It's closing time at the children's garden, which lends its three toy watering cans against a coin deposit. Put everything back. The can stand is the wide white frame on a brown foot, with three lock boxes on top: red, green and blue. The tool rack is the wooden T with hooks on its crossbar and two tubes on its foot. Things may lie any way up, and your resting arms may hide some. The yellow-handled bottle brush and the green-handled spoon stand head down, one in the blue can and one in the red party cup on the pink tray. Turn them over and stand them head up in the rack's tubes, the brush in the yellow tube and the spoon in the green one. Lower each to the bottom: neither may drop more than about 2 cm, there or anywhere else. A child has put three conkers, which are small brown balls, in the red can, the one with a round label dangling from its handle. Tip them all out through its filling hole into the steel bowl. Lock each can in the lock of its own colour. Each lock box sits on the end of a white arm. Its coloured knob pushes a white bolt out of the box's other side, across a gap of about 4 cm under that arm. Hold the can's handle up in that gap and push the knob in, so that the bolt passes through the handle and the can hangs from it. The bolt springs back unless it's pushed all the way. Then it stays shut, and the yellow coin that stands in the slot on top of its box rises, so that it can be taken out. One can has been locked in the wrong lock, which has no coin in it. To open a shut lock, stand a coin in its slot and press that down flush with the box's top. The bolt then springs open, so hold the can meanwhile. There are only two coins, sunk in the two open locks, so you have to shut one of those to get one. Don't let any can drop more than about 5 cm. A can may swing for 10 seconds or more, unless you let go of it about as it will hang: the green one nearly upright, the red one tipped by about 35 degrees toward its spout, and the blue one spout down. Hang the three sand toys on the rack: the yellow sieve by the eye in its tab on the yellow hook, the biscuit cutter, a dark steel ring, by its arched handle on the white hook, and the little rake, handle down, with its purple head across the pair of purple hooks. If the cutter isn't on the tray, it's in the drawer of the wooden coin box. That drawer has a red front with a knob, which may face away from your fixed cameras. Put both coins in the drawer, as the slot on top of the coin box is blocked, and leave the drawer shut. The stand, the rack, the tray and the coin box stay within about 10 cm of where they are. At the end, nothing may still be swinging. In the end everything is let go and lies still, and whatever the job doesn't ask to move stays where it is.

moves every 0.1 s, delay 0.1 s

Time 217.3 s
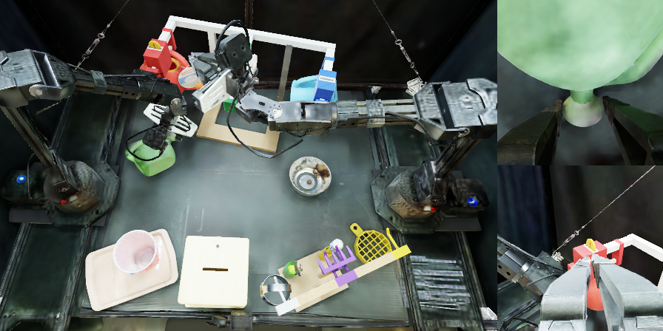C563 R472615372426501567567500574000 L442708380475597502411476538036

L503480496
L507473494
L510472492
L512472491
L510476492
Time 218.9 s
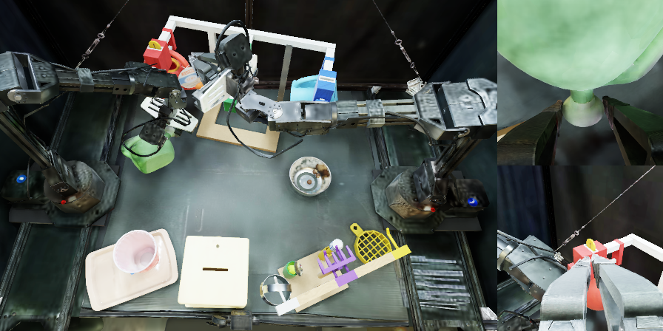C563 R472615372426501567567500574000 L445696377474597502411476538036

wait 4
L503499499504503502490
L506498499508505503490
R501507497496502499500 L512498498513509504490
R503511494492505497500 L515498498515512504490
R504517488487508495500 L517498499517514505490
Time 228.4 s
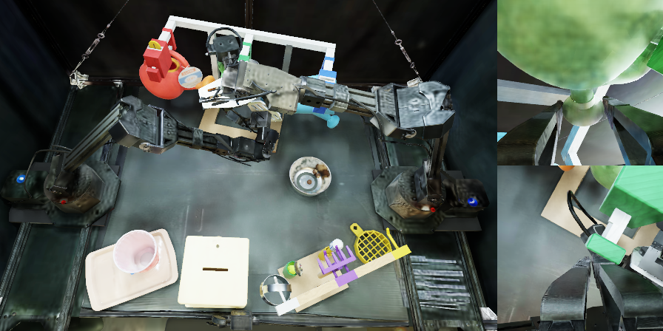C563 R492652372485587547595500531000 L519656403508469595453415476036

R504501517
R504500517
R504500516
R505501517
R504500518
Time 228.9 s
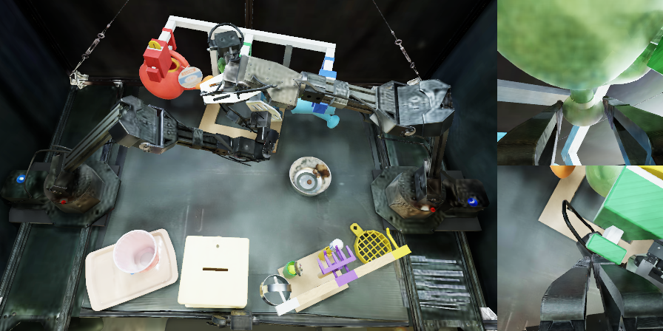C563 R492652375485587547595500531000 L519656403508469595453415476036

R504501516
R503500513
R503500510
R503501510
R503500509
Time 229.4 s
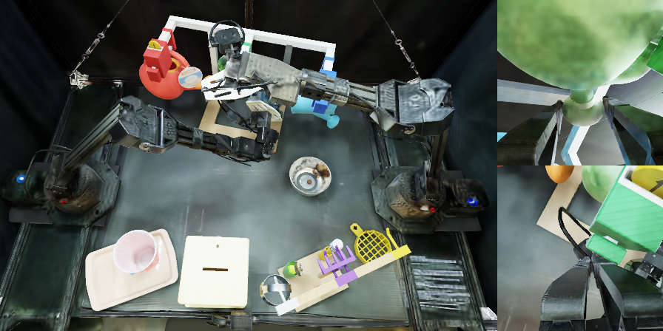C563 R493652377485587547595500531000 L519656403508469595453415476036

R502500509
R502500509
R502500509
R502500508
R502501508
R502500507
R502501506
R502501507
R502500506
R502500507
R502500507
R502500507
R502501507
R502501507
R502500507
R500499500
R499497494 L499500499500501498490
R498497492
R497496489
R495496486 L499500499500500498490
R494497483
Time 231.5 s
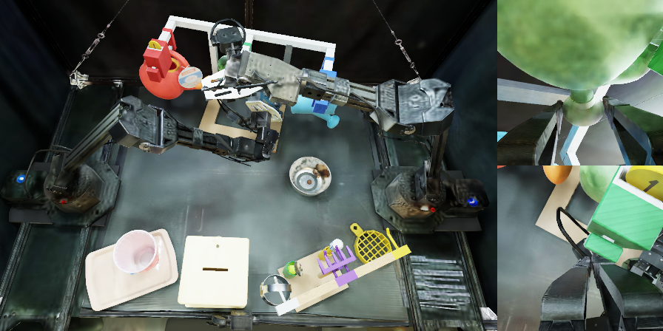C563 R493651377486587547596500529000 L519656403508469595452416476036

R493498480
R492500480
R491500477
R490500474
R490501474
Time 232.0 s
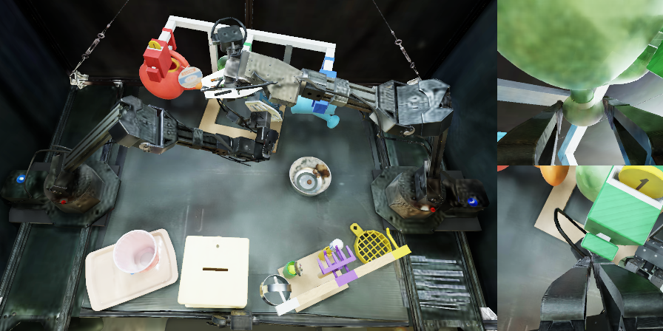C563 R494649377487586549596499527000 L519656403508468595451416476036

R491502475499497501500 L500500500500500499517
R490503475499497501500 L500499499500501499517
R490502476499496501500 L500500500500500499515
R490503475498496500500
R490503475498496500500
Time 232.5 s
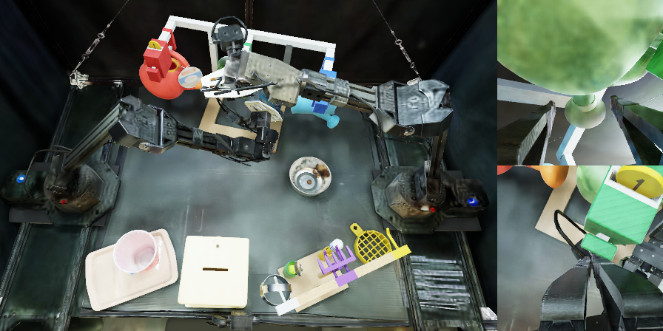C563 R494649377487586549597500526000 L519656403508468595450417476051

R492503478499497500500
R494502485
R498502494
hold
hold
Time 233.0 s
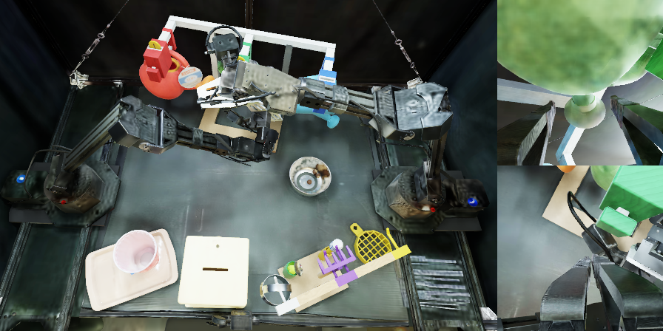C563 R491649370485586548596500529000 L519656403508468595450417476051

hold
hold
hold
hold
L500502500
L500502500
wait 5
R503486497 L500503493
R506471494 L499505486
R505474495 L499506487
R512476490498497497500 L500508482
R519475484496495494500 L498509480
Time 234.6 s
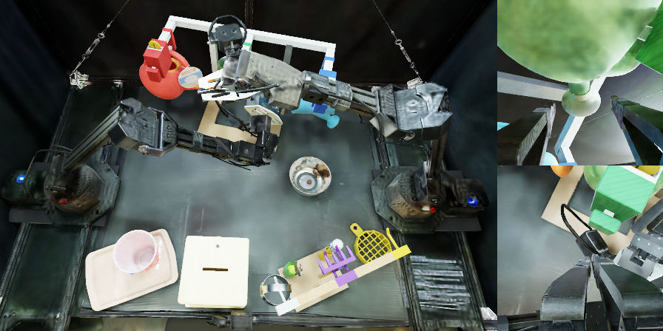C563 R494643370487587548596500527000 L519656399507468595449417476051

R518476485496496495500 L498510482
R524479482495494495500 L497510481499500501500
R532483479493491494500 L495513481498499501500
R536487478492490493500 L494513481497498500500
R537494478491490493540 L491514482494495499500
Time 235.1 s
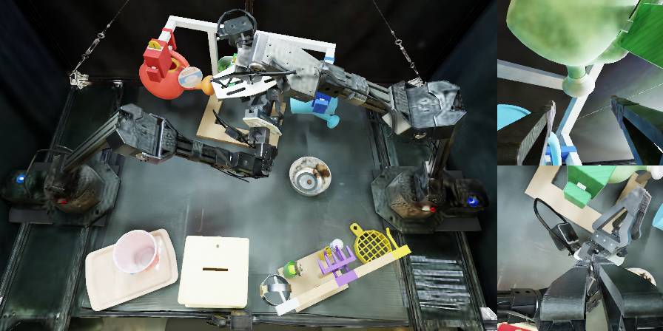C563 R504636364492591540593493535000 L517659391506469595449417477051

R538500477490491492540 L487515483492492499500
R539502478489491493534 L485515484490490498500
R527502485493494495515 L490510490493493499500
R526507486493496496500 L491511490492494499500
R530512484492496496500 L488512489490492498500
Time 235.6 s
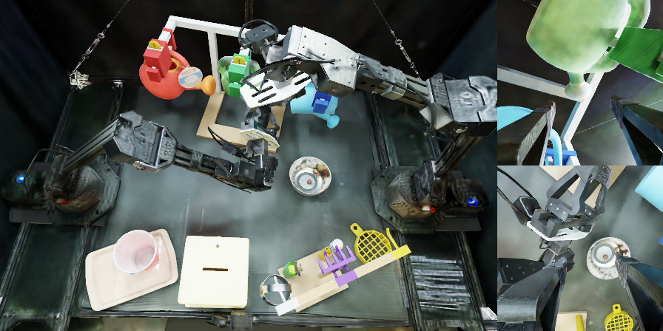C563 R517635356496596528588490546043 L513662384497479598449416480051

R534514482490496496500 L486512487489491497500
R533517481490498496500 L488511483489491497500
R532521481490499496500 L488510484488491497500
R532524480491499496500 L488510485488491497500
R530525479491500496500 L487510486488492497500
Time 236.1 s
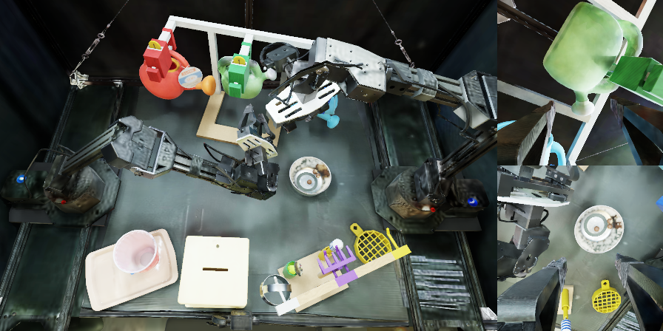C563 R531642347501599514586492551043 L507668378482497598448416488051

R529528478491501496500 L488508485488492497500
R528529477492500497500 L488507485488492496500
R520521482494500497500 L493501489492494496500
R519522482495499497500 L493500490491494496493
R521526479494499497500 L492501489490493495493
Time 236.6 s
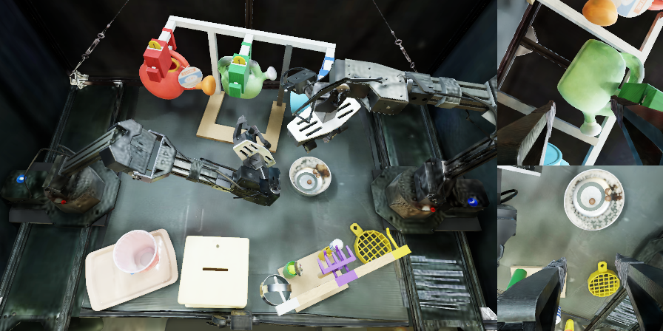C563 R542650340504600505586494550043 L502673373472511595447416494051

R524529475493499497500 L490501487488493495495
R518523481495499497500 L493499489491495495500
R518524481495498497500 L494498489492494495500
R521528479495498497500 L493499488490493494500
R524531476494498497500 L492500486489492494500
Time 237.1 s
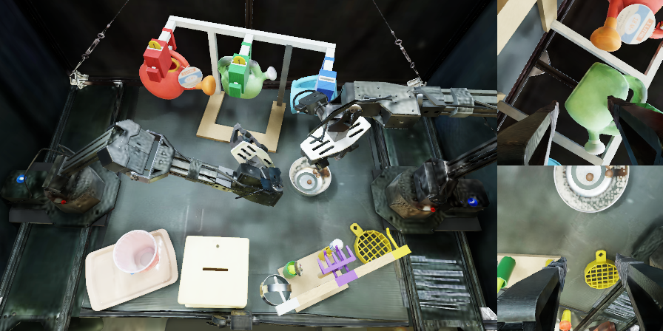C563 R551660332506600497586496551043 L498676368464527589443418501045

R519524482496498497500 L494499490491494495500
R518524482496497497500 L495498489491495495500
R522528481495497496500 L494499488490493494500
R525532477494497496500 L493498485489492493500
R519525483496498497500 L495497489492494494500
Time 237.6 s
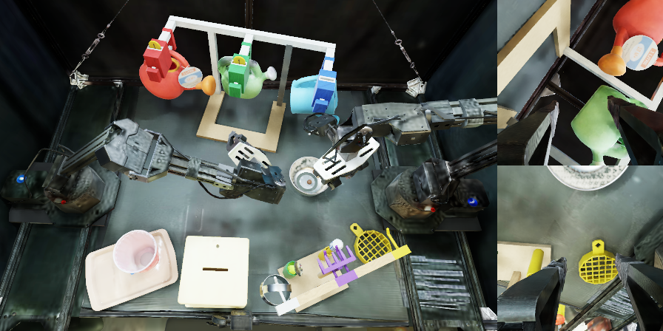C563 R559670324508599491584498553043 L495679363457540581439421507045

R520525483496498497500 L495497488491494494500
R523529482495498496500 L495499487490493494500
R527533479494497496500 L494499485488492494500
R519524484496497497500 L496497490491494495500
R520524484496497497500 L496497488490492494500
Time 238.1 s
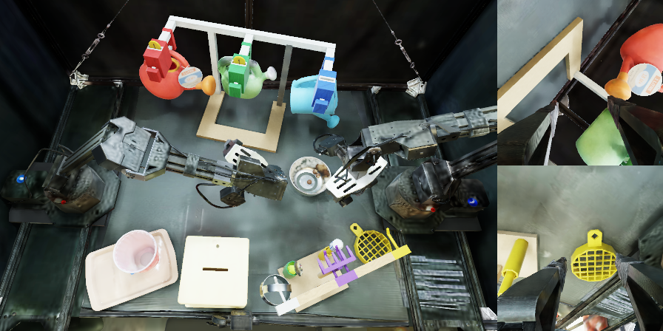C563 R568681318510598486583500555043 L493681357452553570434425512045

R524528482495498496500 L494499485487490493500
R520525485496498496500 L495498488489491494500
R518522487496498496500 L495498486487490494500
R518522487496499496500 L495499483484487493500
R517519488497499496500 L495500479482485492500
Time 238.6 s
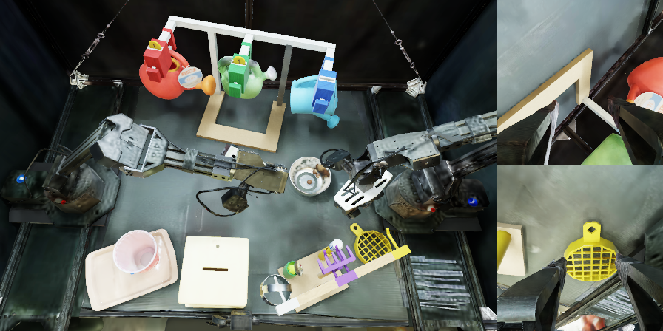C563 R574689312511598481583501556043 L490683350448566554429432515045

R514515491498498497500 L496499479481485493500
R510510494498499497500 L497499477481485493500
R507507496499499497500 L498498476481485494500
R506506497499499497500 L499498476481485494500
R506505498499499497500 L500498476481485495500
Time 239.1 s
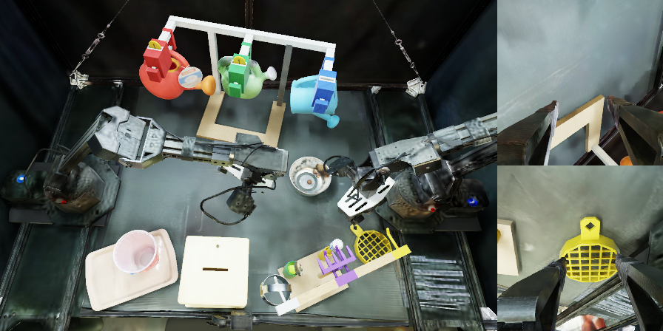C563 R577692310512597479582502557043 L488685340445580523421441515045

R506505498499499496500 L501498475481485495500
R506505498500499496500 L502498475480485496500
R505504499 L501498474480485497500
R504503499 L501498474480485498500
R502502500 L501498473480485499500
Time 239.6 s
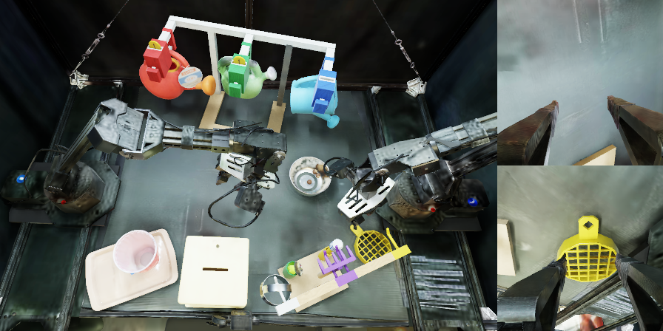C563 R578693309514597479582501557043 L488687329447584489416448513045

L501498472480485500500
L502497472480485500500
L503496473480484500500
L503495474481485501500
L503494477484487500500
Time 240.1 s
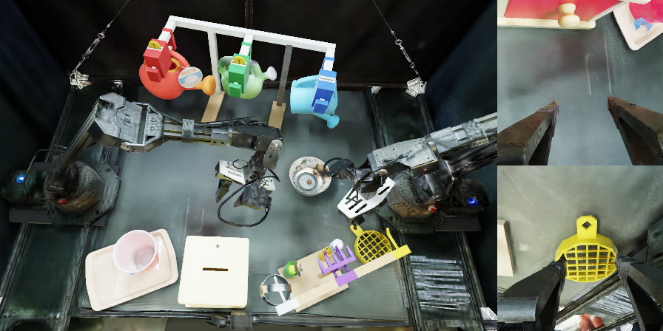C563 R578694309515597479582500557043 L489689317451575456414449509045

L503495483487490500500
L502494485490491500500
L503494488491492500500
L503493489492492500500
L503493492493494499500
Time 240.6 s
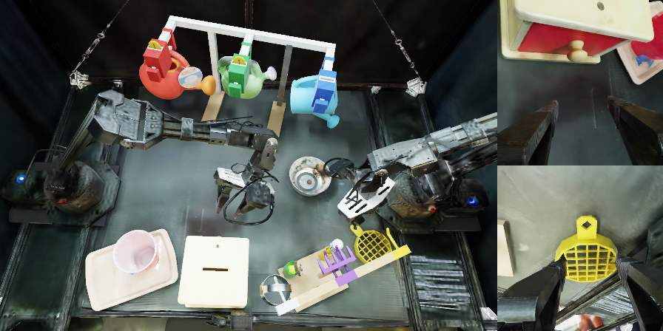C563 R578694309515597479582500557043 L489690311455567441414449506045

L503493492494494499500
L502493491494494499500
L502493493494494499500
L503493494495494499500
L502493496496496499500
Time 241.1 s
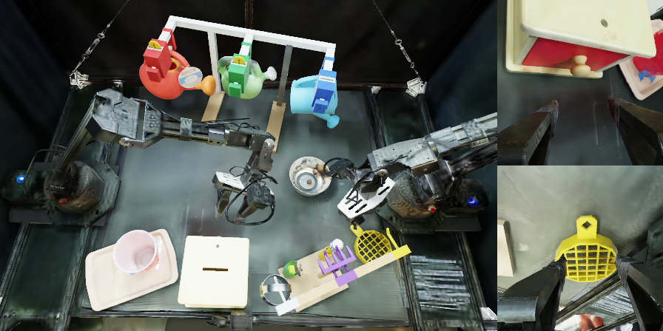C563 R578694309515597479582500557043 L489690307459562433414449504045

L503492498497497499500
L503492499497498499500
L502492500498498499500
L503493501498498499500
L502493500498498499500
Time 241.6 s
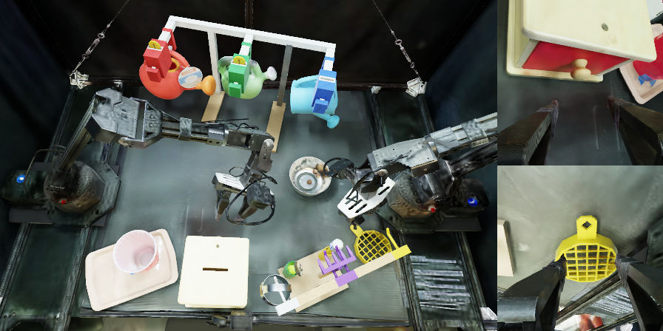C563 R578694309515597479582500557043 L489690306460561432414449504045

L502494500
L501495500
L501498499
hold
hold
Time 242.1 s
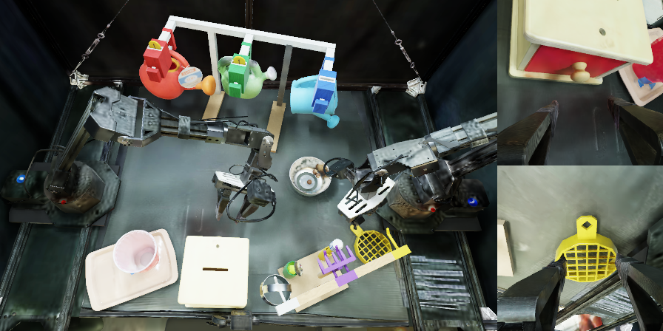C563 R578694309515597479582500557043 L490688306461561430414449504045

hold
L496507493
L491513486
L489516481
L489515479
L491512483
L493510486
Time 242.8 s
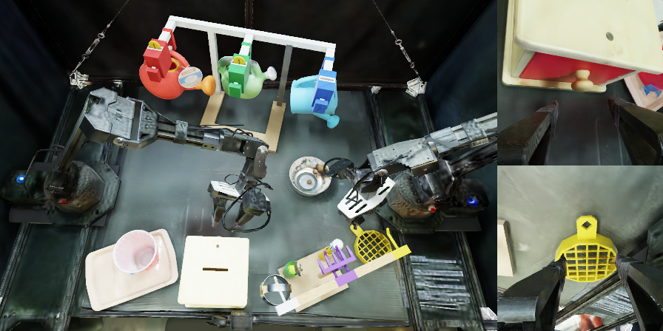C563 R578694309515597479582500557043 L487693302462561430414449502045

L494509489
L494508489
L494507489
L496506491
L495505492
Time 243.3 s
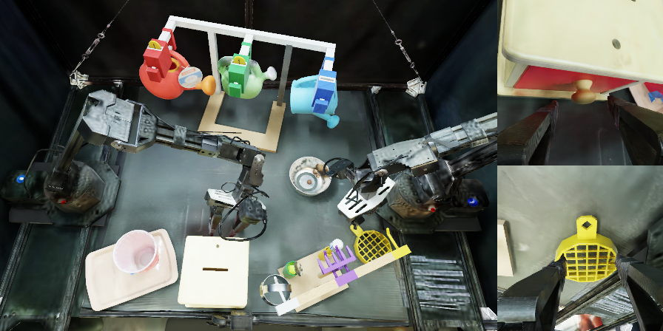C563 R578694309515597479582500557043 L485696298463561430414449502045

L495506492
L495506491
L496505493
L496503495
L497502496
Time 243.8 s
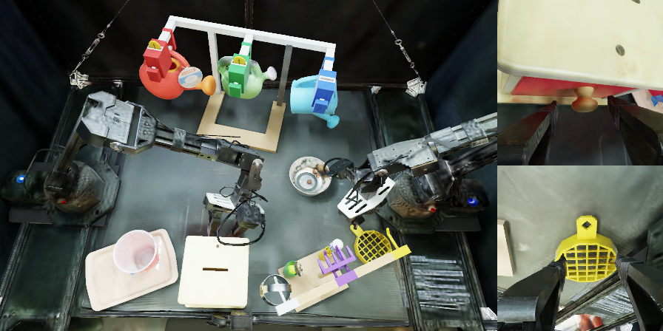C563 R578694309515597479582500557043 L484697296463561430414449502045

L497502496
L497502496500501500460
L498501496500501500460
L498501498500501500469
L499501498500501500477
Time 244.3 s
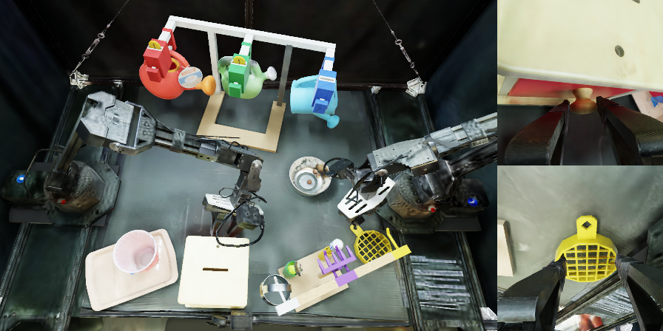C563 R578694309515597479582500557043 L484698296462561430414449502024

L499501498500501500477
L499501498500501500477
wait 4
L500501507
L500501515
L500501523
L501501529
L503500533
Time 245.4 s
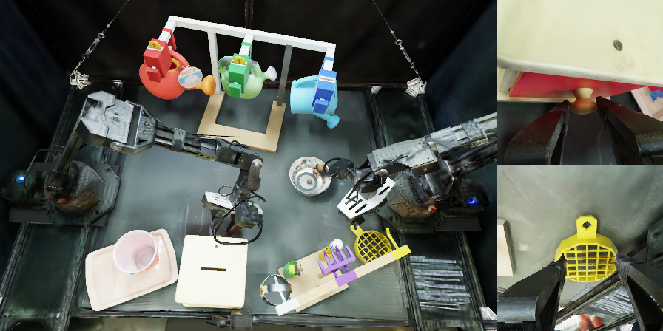C563 R578694309515597479582500557043 L483698297461561431414450505024

L504501534
L503501533
L504501530
L503502523
L503503521
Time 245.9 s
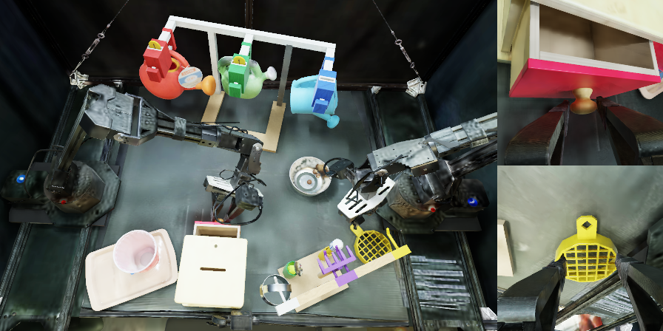C563 R578694309515597479582500557043 L484697308461562431413450505024

L503503519
L503502519
L503503519
L503502516
L502503516
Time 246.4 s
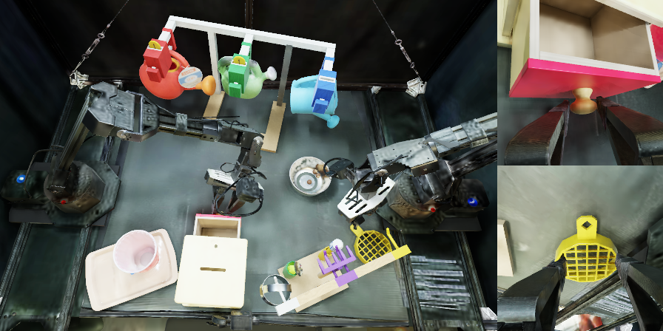C563 R578694309515597479582500557043 L484697312461561431413450505024

L502503516
L502503516499497501490
L502503514
L502503511
L502503510499498501515
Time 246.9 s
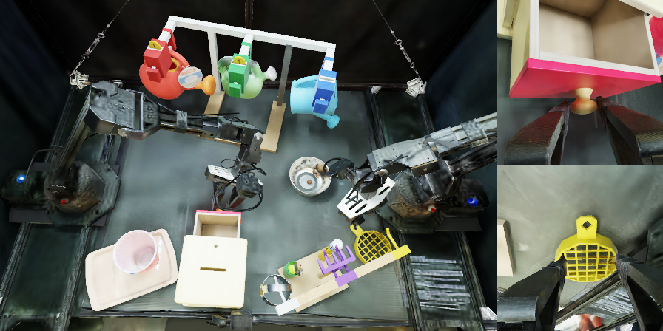C563 R578694309515597479582500557043 L484697315461561431413450505024

L502503510499498501515
L502503510500497501513
L501504508500497502500
L501503504
hold
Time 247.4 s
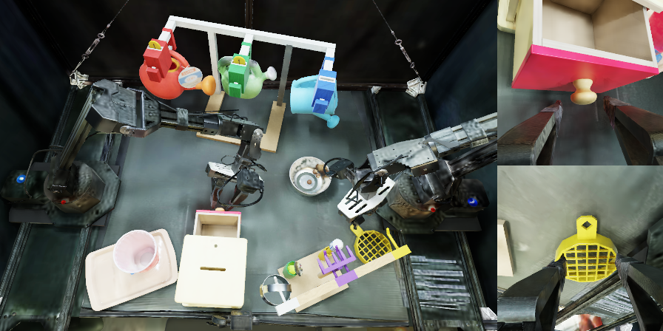C563 R578694309515597479582500557043 L484698318462561430413450504038

hold
hold
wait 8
R502510498
R504520495
R505526494
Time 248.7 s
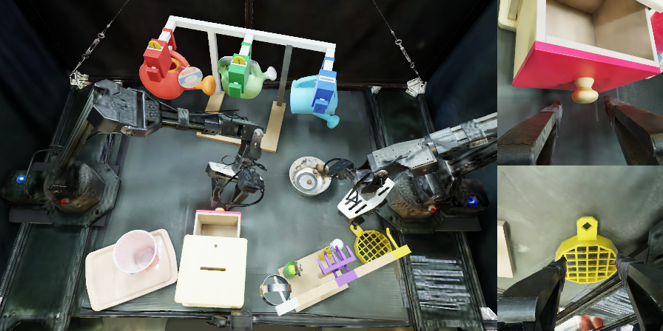C563 R578695309514597479582500557043 L484698318462560430414449503038

R505525494
R504519496
R504515497
R503513497
R503512497
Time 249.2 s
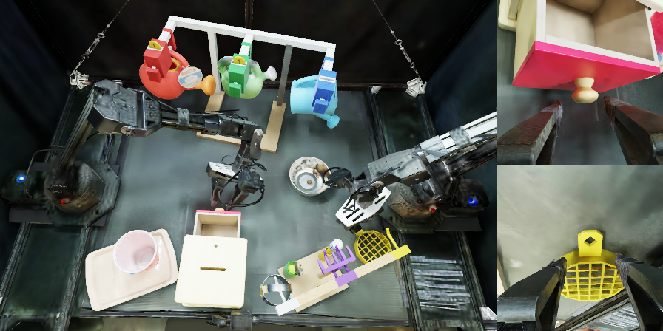C563 R579704307514597479582500557043 L484698318462560430414449503038

R504511498
R503508498
R503508499
R504509499
R503509498
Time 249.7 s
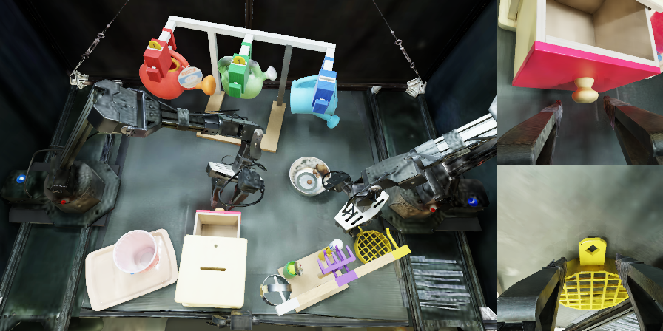C563 R580707306514597479582500557043 L484698318462560430414449503038

R503506499
R503504499
R503502500
R503502500
R503502500500499500494
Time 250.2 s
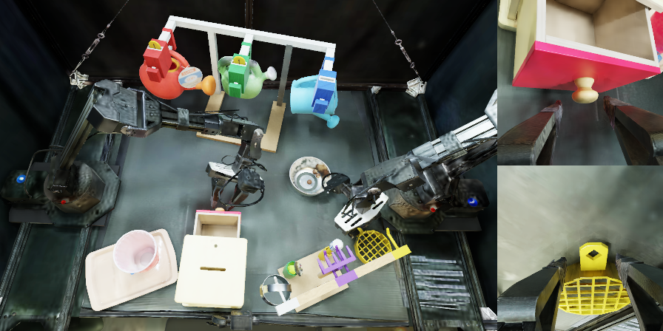C563 R580709306514597479582500557043 L484698318462560430414449503038

R503502500500499500494
R502501500499500500489
R502500500499500500489
R500500501500501500489
R499499501500501500489
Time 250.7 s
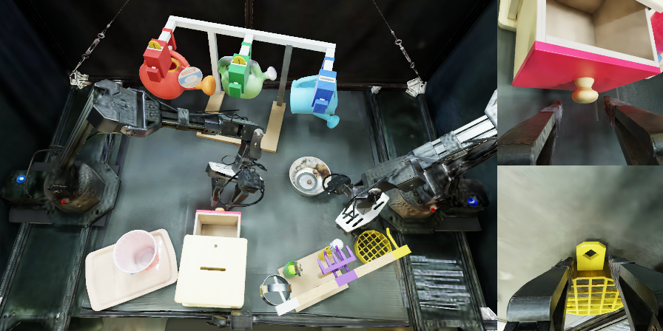C563 R581709305515596478581500558029 L484698318462560430414449503038

R499500501500500500489
R500500500500500500489
R500500500500500500494
R500500501500501500494
R499499500500500500494
